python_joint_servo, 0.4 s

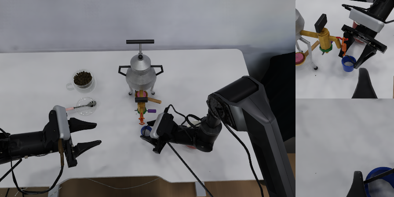R joints 27 144 -45 -35 -61 -4, 300 -16 76, 35 77 -53, 91 -41 1, 51. L joints 7 96 -17 84 -62 -15, 222 133 260, 28 -86 -42, -95 -31 0, 43. Camera -1 0 850, 49 -2 -87, -4 -100 1
right.servo_j([0.470, 2.516, -0.784, -0.609, -1.070, -0.077])
right.gripper.move(0.051)
left.servo_j([0.122, 1.678, -0.298, 1.468, -1.086, -0.255])
left.gripper.move(0.043)

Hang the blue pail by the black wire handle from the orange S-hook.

right.servo_j([0.588, 2.503, -0.860, -0.503, -0.987, -0.009])
right.gripper.move(0.011)
